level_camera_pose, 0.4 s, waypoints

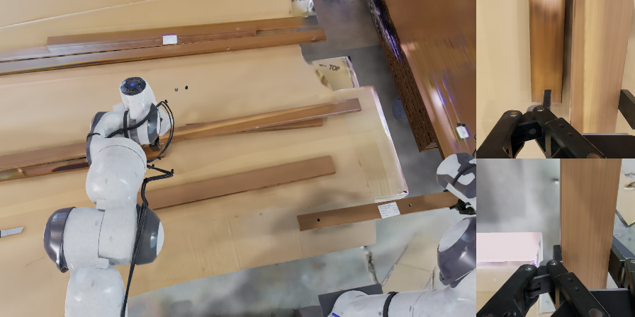R 662 1146 303, 0 100 0, 16 0 -99, 49. L -286 1217 538, -2 100 -2, -18 2 98, 70. Camera 1260, 0 93 36, 100 0 0
R666787326500600500516500401049 L429804384498600498482502598070

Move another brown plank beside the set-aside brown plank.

R666787326500600500516500401009 L429805386499600500481500598070
